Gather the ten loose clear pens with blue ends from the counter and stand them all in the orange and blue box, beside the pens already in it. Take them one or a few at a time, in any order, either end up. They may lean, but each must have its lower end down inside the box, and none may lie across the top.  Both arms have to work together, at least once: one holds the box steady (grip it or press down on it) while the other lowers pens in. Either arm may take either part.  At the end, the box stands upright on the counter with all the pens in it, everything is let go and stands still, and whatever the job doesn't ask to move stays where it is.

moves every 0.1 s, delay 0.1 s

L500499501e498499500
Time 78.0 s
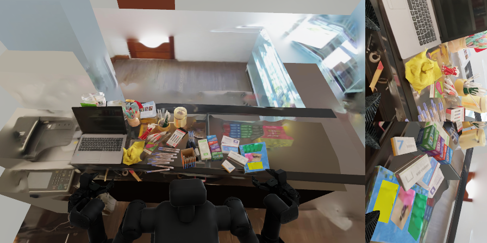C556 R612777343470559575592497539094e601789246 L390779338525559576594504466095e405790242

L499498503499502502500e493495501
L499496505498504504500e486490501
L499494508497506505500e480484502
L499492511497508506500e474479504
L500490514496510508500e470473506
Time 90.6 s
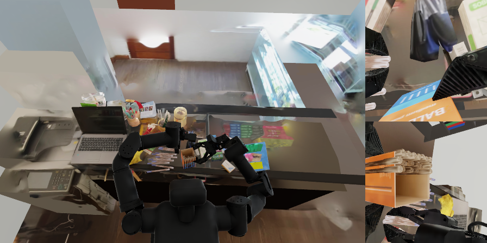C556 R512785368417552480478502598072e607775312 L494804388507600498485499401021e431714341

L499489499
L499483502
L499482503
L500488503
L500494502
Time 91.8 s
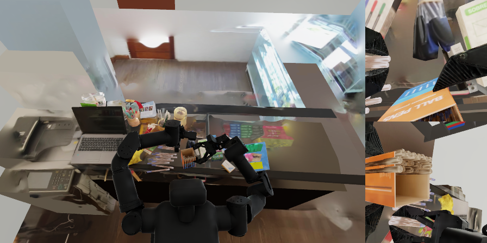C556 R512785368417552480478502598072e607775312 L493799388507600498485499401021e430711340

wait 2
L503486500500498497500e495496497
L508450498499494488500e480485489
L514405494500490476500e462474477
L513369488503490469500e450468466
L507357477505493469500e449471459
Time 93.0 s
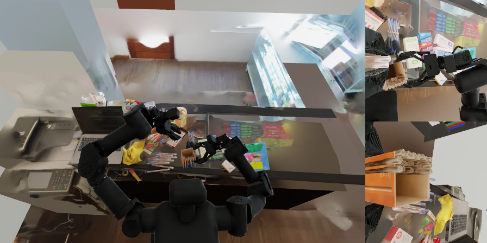C556 R512785368417552480478502598072e607775312 L497730375558581505501505400021e404698321

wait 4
L506500498500498492500
L512499497501496484500
L512498497500495481500
L512498496500496481500
L512499496501496481500
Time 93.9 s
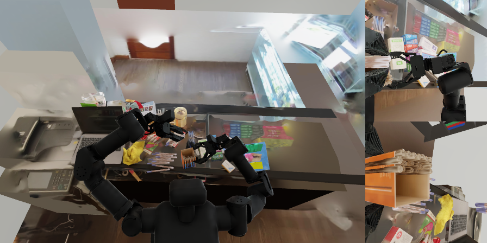C556 R512785368417552480478502598072e607775312 L502729374574567509507505400021e397706319

L512500496500495481500
L512501496500495481500
L511501496500495481500
L511502495499496481500
L512502496500496481500
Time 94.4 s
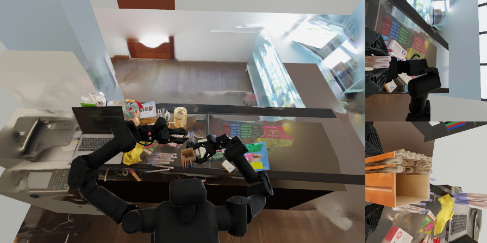C556 R512785368417552480478502598072e607775312 L509727373591537517518503402021e386721313

L511505496500496483500
L510508495499496484500
L505514497498498491500
L502520498
L500517500
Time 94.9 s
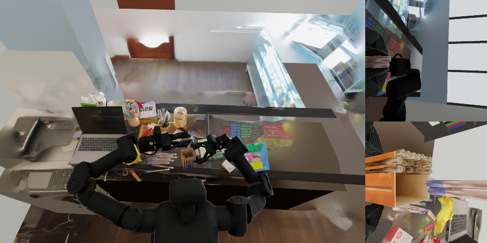C556 R512785368417552480478502598072e607775312 L514730371596513523523498403021e381732308

L500516500
L500516500
L500516500
L500517499
L500517499
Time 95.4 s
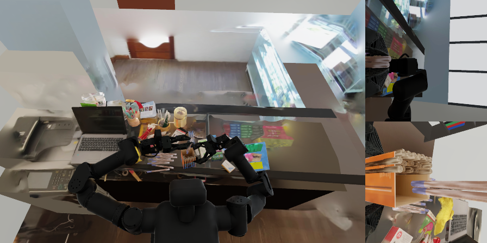C556 R512785368417552480478502598072e607775312 L514737371596513523523498403021e381735307

L500516500
L500516500
L500516500
L500517499
L500516499
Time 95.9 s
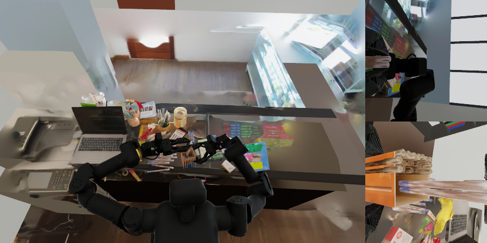C556 R512785368417552480478502598072e607775312 L514744371596513523523498403021e381738307

L500516500
L500516500
L500516500
L500517500
L500517501
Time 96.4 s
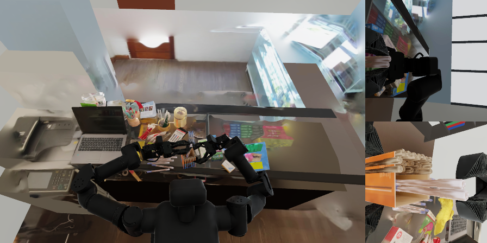C556 R512785368417552480478502598072e607775312 L514752371597513523523498403021e381741306

L500517501
L500516501
L500516501
L500516501
L500516501
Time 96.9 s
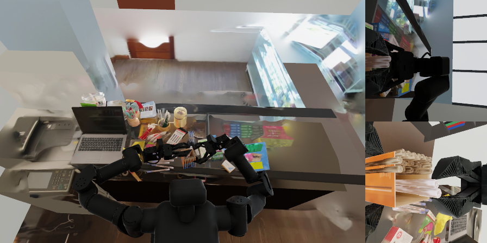C556 R512785368417552480478502598072e607775312 L515759371597513523523498403021e381743306

L500517501
L500511501500500500514
L499505501500500500510
L499501501500499500507
L499501501
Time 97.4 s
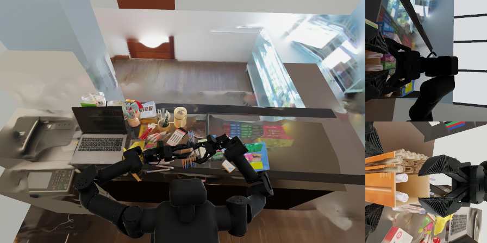C556 R512785368417552480478502598072e607775312 L515763371597513523523498403029e381745306

hold
hold
hold
L494501500499502508500
L489500499499503516500
L486490501501503517500
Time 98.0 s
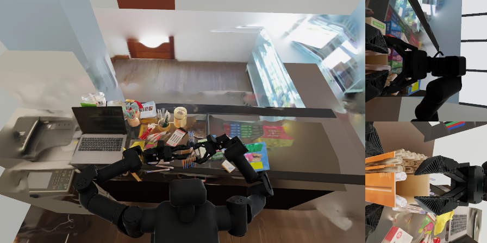C556 R512785368417552480478502598072e607775312 L513766370595522521522496403030e381743307

L487489499501504517500
L487491500500504518489
L487490501501503518489
L487490502501503517491
L488491501500504516500
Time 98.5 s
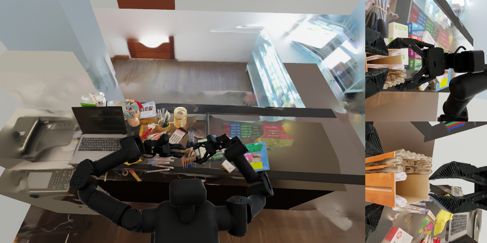C556 R512785368417552480478502598072e607775312 L505766369584552513516500401021e383731311

L493491502501502510500
L494492502501501509500
L491496500500502512500
L493494501500503511500
L493494502500502510500
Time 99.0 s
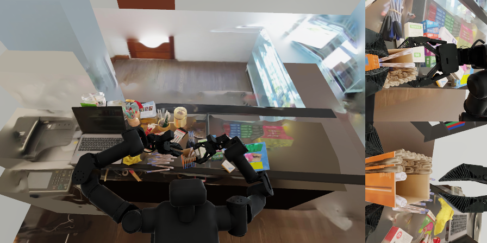C556 R512785368417552480478502598072e607775312 L501764368571570509511501401019e389722317

L493495502500501510500
L494494501501502510500
L495494501501502508500
L494492501500502512500
L491490501499503516500
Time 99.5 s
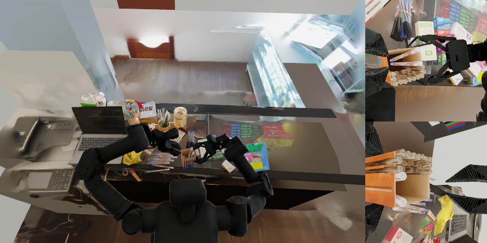C556 R512785368417552480478502598072e607775312 L497763367558582505507501400019e395713321

L492485502500504518500
L491486502500503518500
L496490502501502511500
L499495503501500503500
L499499502
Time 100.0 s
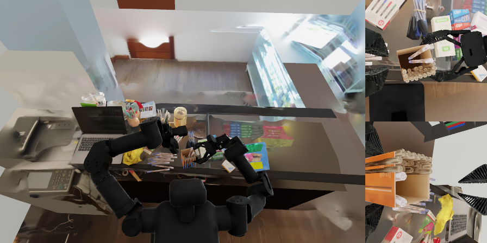C556 R512785368417552480478502598072e607775312 L493758367536593501501501400019e408701326

hold
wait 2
L501524509499500505500e510505510
L502579522498501515500e534519530
L500626523496504523500e552534542
L497612509495505521500e546534533
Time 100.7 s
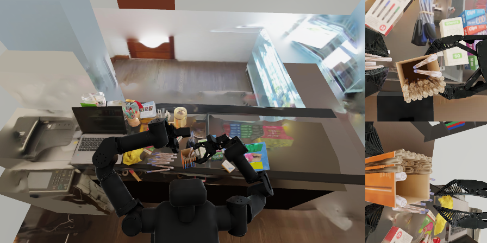C556 R512785368417552480478502598072e607775312 L494777375523597502501502400019e414704331

L497556499497503510500e523519515
L500513499
hold
hold
hold
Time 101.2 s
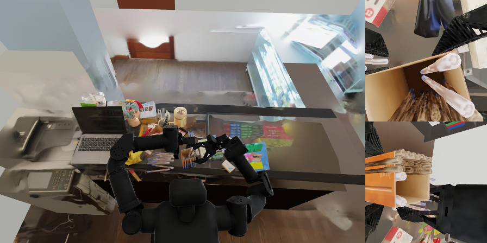C556 R512785368417552480478502598072e607775312 L493798376510599498497498400019e424712339

L501505500
L501511500
L500510499
L500510499
L501510500
L500510499
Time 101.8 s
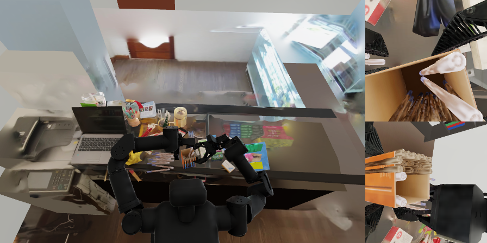C556 R512785368417552480478502598072e607775312 L493802376510599498497498400019e424713339

L497506500e500497499
L494503500e497494498
L491500502
L491500501
L495500500
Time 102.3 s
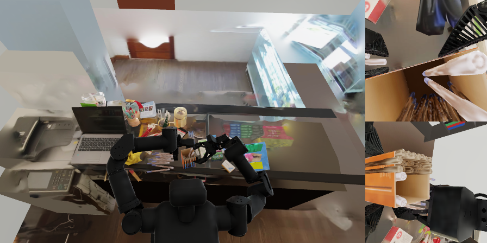C556 R512785368417552480478502598072e607775312 L491804376511599498497498400019e423713339

L498500500
hold
L499500500500501501488
L499500500500501501488
L500501500500500500492
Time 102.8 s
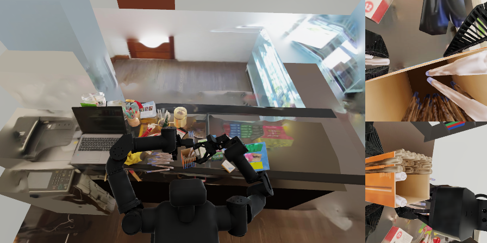C556 R512785368417552480478502598072e607775312 L490804376510599498497498400013e423713338

hold
hold
hold
L499495499
L499489499
L499484501
